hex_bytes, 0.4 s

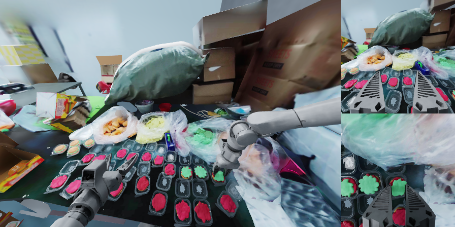R 288 611 297, 0 100 0, 99 0 -12, 47. L -234 443 299, 0 35 94, 100 2 -1, 119. Base. Camera 657, 0 54 84, 100 0 0

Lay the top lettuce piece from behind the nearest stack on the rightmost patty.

80680780F7F57F77FC733800800800800800800032800800800
